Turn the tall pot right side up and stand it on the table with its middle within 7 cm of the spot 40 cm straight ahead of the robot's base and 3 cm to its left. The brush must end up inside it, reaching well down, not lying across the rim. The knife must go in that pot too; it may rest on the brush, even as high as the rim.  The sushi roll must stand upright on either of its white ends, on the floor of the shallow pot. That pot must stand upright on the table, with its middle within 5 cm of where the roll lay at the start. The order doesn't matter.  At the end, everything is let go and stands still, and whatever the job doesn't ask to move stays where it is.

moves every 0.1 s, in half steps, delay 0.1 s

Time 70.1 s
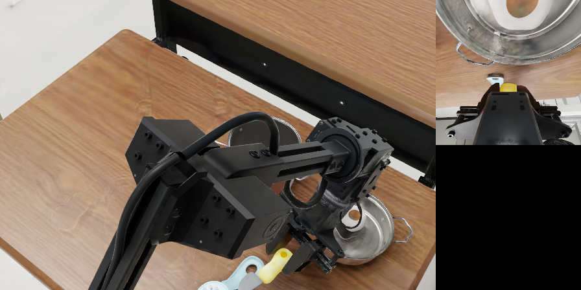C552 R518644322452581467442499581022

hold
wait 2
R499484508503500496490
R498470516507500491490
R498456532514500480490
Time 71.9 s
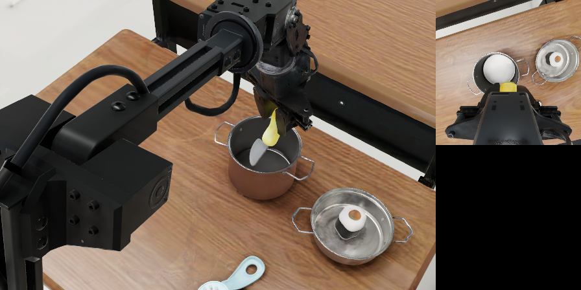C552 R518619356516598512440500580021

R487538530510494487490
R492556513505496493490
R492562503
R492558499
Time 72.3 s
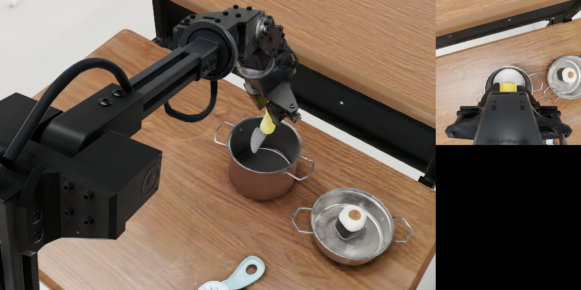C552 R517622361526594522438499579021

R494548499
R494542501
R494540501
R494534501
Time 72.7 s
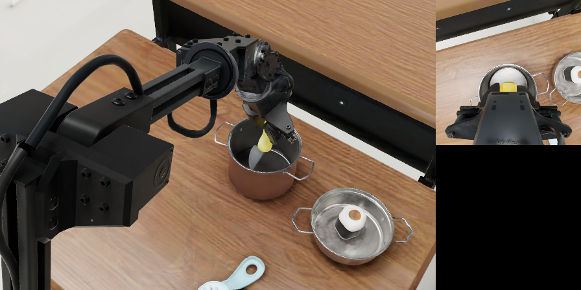C552 R517632361526594521439499579021

R494524499
R494522499
R494522501
R494526501
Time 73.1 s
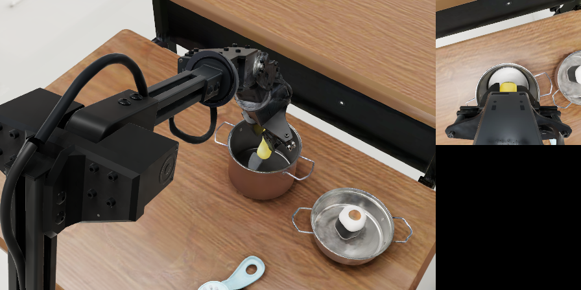C552 R517635361526594521439499579021

R494522501
R494520501
R494518501
R494514501498498502514
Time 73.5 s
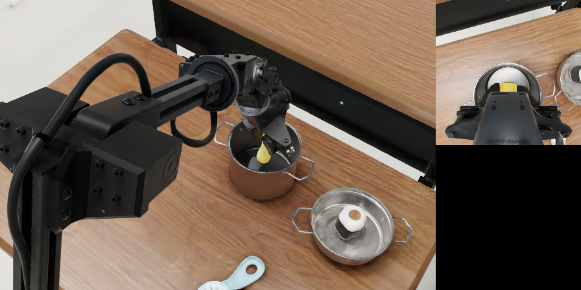C552 R517637361526594521439500579021

R494512501498498502511
R494510501500498500507
R494510501
R494510501
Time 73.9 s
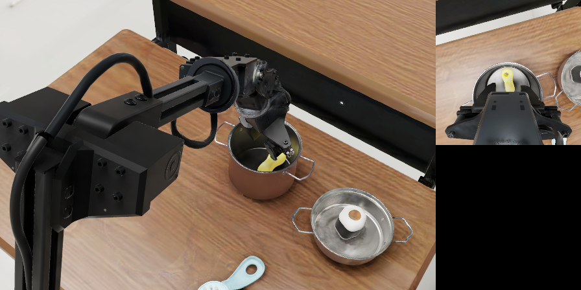C552 R517638361526594521439500579031

R496508500
R498504498
hold
hold
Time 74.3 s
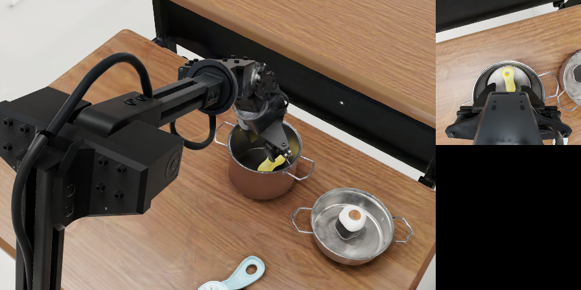C552 R516639361526594520438500579031

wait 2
R502482500
R502466500
R502452498500500502500
R503442496
R501454478497502508500
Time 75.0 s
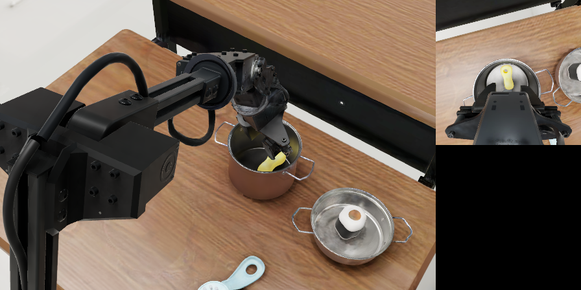C552 R516636360525595519438501578031

R496472454490502515500
R492490436486500518500
R495500424486502520500
R495504428486504520500
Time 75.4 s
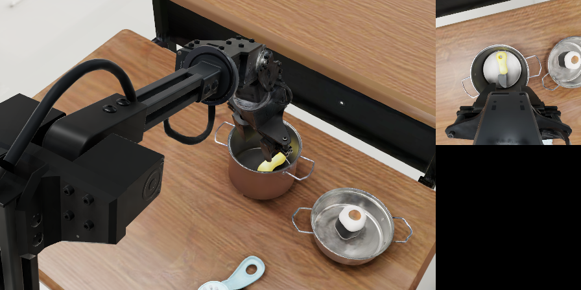C552 R514631352516598513435501576031

R494506430486502520515
R489512427485502522515
R489514425485502522508
R492520431486502520500
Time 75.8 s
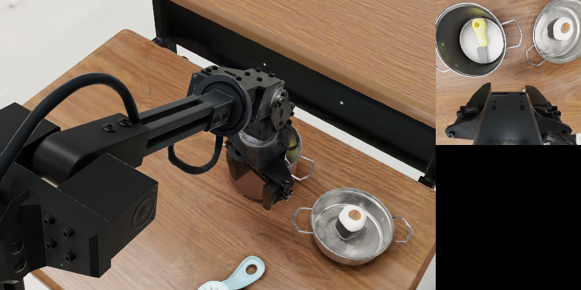C552 R511634338503600501435501576045

R493524442490502515500
R492522453490502515500
R493518463493502513500
R497512472495504511500
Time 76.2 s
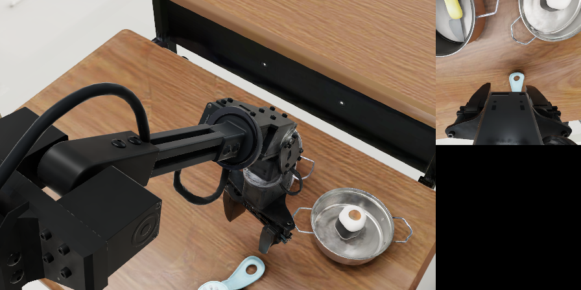C552 R510638328494600494434500575045

R497514478495504507500
R498514486497502506500
R499516488
R499514488
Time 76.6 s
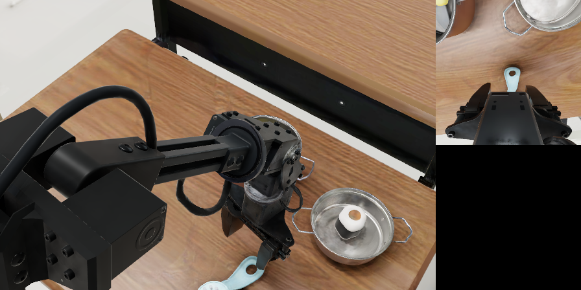C552 R509640324490599491434501575045

R499514488498502504500
R501514490
R501514492498502504500
R501508494
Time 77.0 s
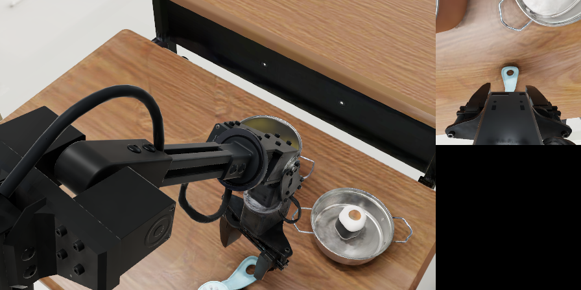C552 R508643323488599489434501575045

R502502496
hold
hold
hold
hold
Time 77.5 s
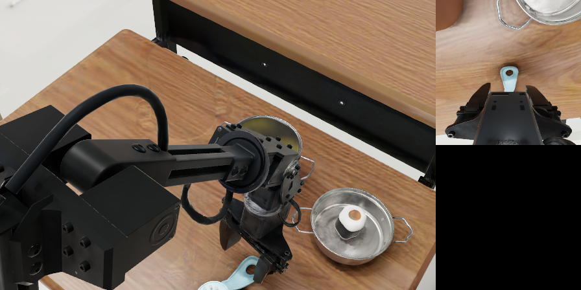C552 R508644322488599488434501575045

hold
hold
hold
hold
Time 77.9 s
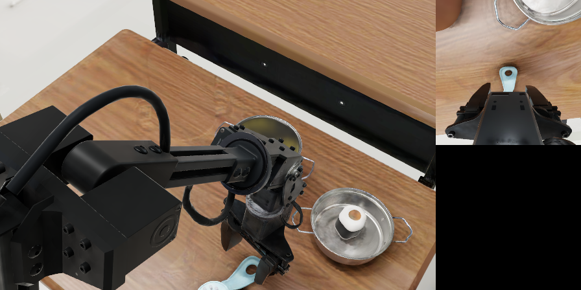C552 R509644322487599489434500576045

R498514500
R496526500
R496522500
R496518502500498502500
R497518504
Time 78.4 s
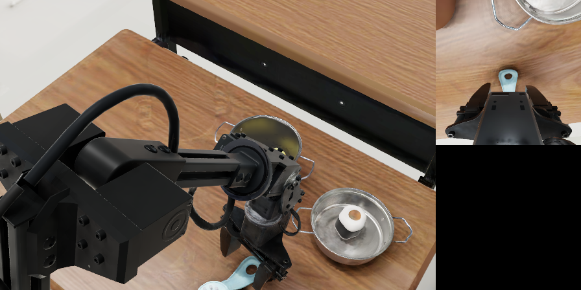C552 R508647322487598489435500576045

R498518502
R496514502
R496514502
R496516502500496500500
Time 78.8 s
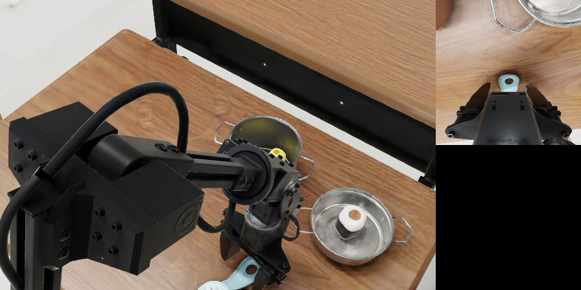C552 R508650322486598489435499576045

R496510502
R496508502
R498508504
R498506502500500500469
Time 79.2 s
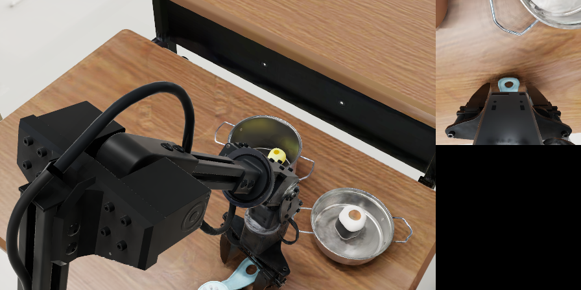C552 R508652322486598489434499575045

R498502500500500500469
R498500502502500498481
R498502502500498498487
R498502502500498500487
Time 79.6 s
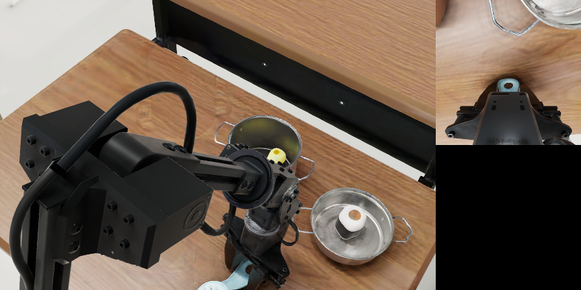C552 R508652322486598489434499575028

R500500502500500500487
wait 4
R506484499500500498490
R510468499502502496490
R510454501
R508448499
R508466499
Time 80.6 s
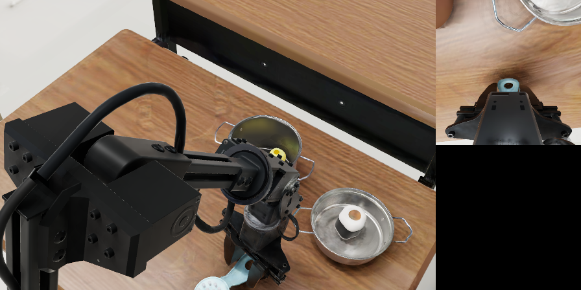C552 R508648322486598489434499575028

R506484499
R504492498
R504492500
R504492500
R504492498
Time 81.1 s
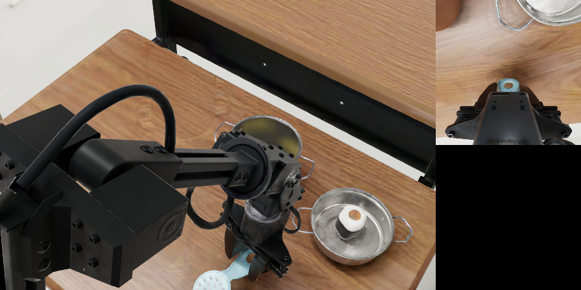C552 R508646322487599490434499575028

R504494500
R504496500
hold
hold
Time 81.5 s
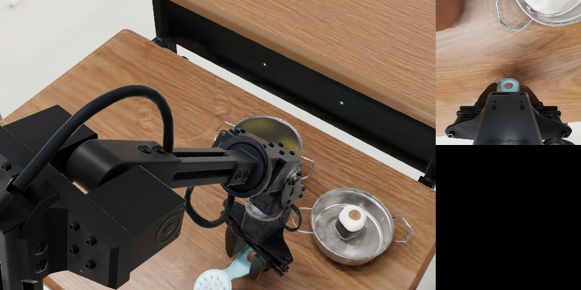C552 R509645322487599490434499575028

hold
R501488506504496500490
R501476510508492499490
R503466524516482496490
R502462534522474495490
R501460540526472495490
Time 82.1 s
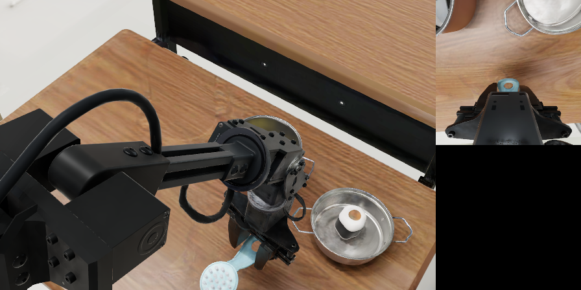C552 R510641324490599493429498571028

R501462542528472495490
R501464542530472494490
R501464544530470494490
R504466546529470492490
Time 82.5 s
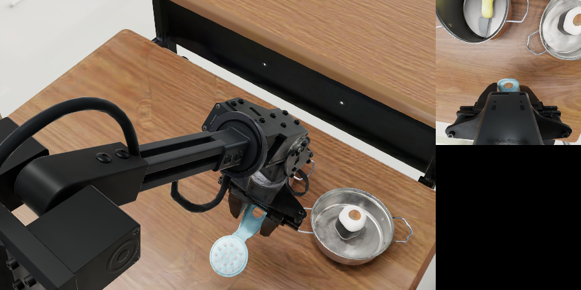C552 R510633331492599510415488551028

R504468546529472492490
R504468546530472494490
R503468544529470492490
R503470544529472492490
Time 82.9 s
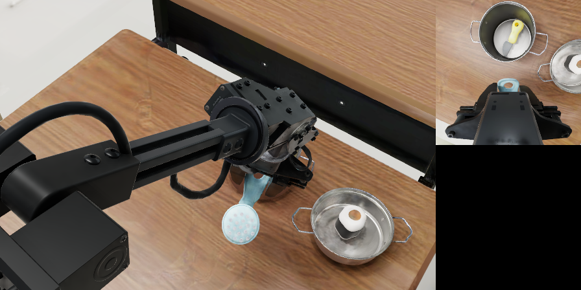C552 R511626340491596528406483528028

R504472546528472495490
R505476544527472493490
R503480544528472495490
R503488542528472495490
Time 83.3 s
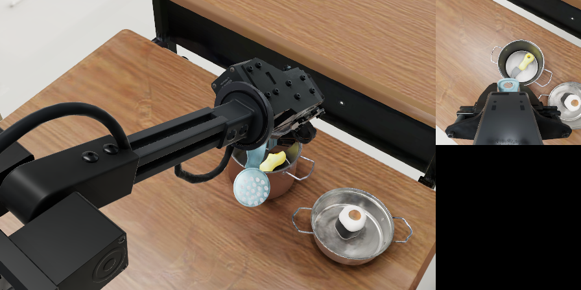C552 R511620347488590543401485506028

R507490541528472495490
R509496539526474495490
R507498539526476497490
R507506537524474497490
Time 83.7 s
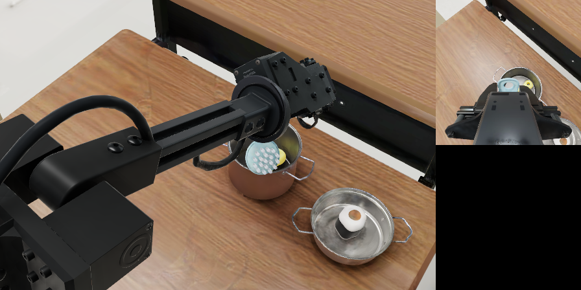C552 R512616357481579558403492479028

R506514535524474495490
R505526528518480498490
R502534520514486500490
R501550512508494501490
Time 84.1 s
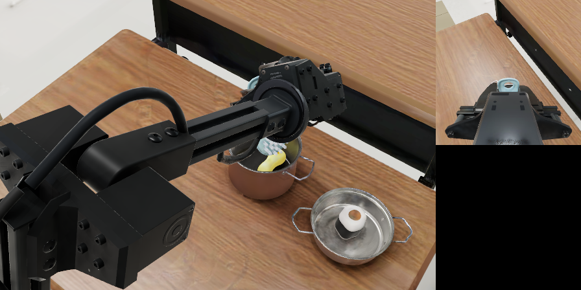C552 R513619363473570566408501462028

R500560504
R500552500
R498548498
R500542500
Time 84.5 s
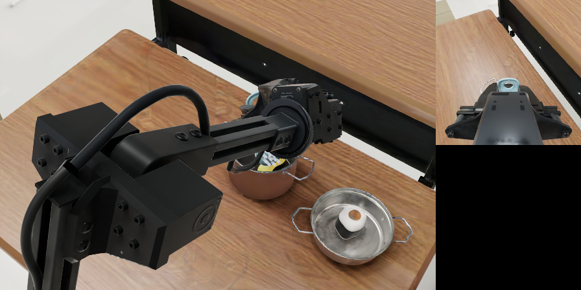C552 R513627364471568567409501459028

R500536500
R498532498
R498526498
R498522498
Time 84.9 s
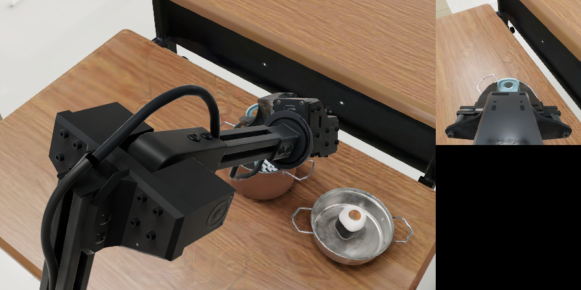C552 R513632364471568567409501459028

R498522500
R498524500
R500520500
R498518500
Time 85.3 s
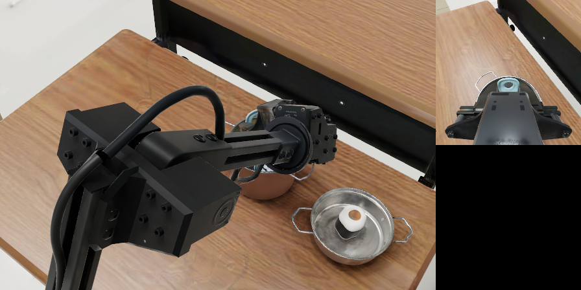C552 R513635364471568567409501459028

R498518500
R498516498498502500514
R498512498498502502513
R498510500498500502509
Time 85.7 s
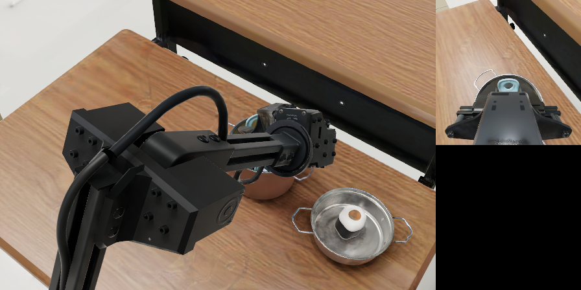C552 R513636364471568567409501459031

R498508500
R498510500
R498508500
R498506498
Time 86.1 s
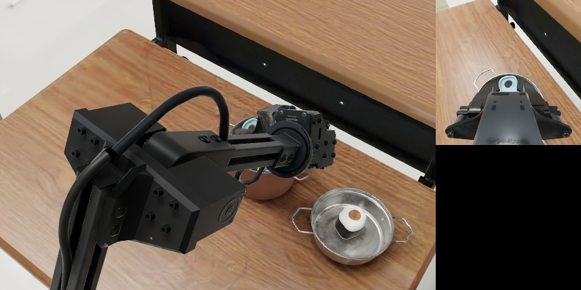C552 R513637364471568567409500459039

R498504500
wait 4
R503478496
R507458491502500498500
R514428480502500496512
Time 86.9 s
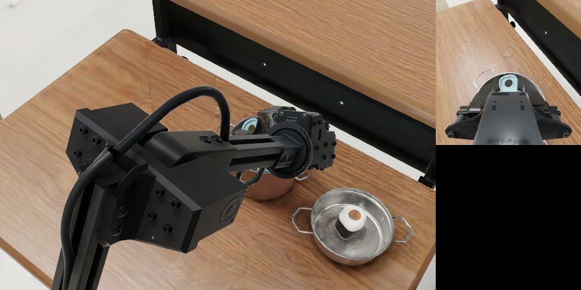C552 R513636364471569567408500460039

R516402468502500498512
R518410470503500496507
R519428474
R512460484
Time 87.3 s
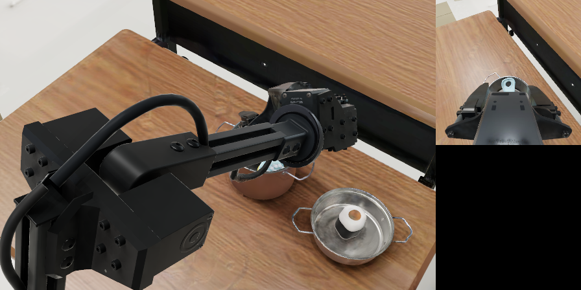C552 R515621359471568567408500460051

R507484493
R502494496
R502496496
R502496496
R502496496
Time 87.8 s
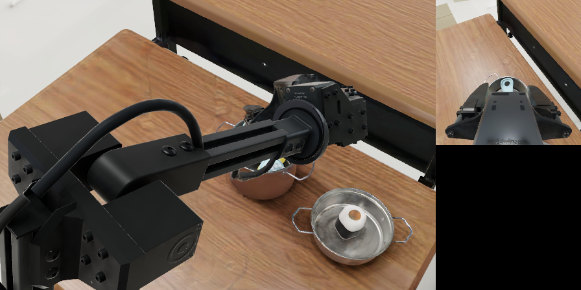C552 R516618358471568568408501460051

R502496498
R502496498
hold
hold
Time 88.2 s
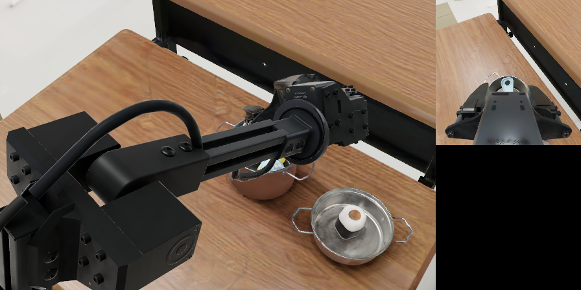C552 R516618358471568567408501460051

hold
hold
hold
hold
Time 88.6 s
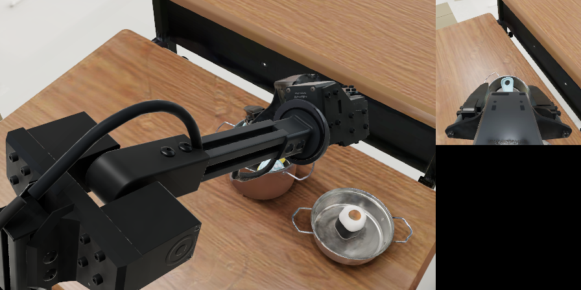C552 R516618357471568567408501460051

hold
hold
hold
hold
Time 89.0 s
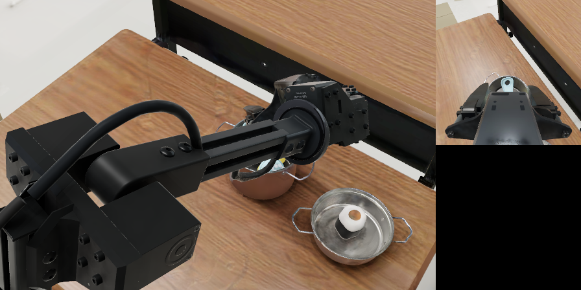C552 R516618357471568567408501460051

hold
hold
hold
hold
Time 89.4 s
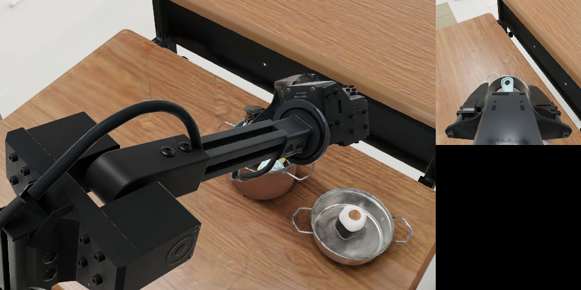C552 R516618357471568567408501460051

done
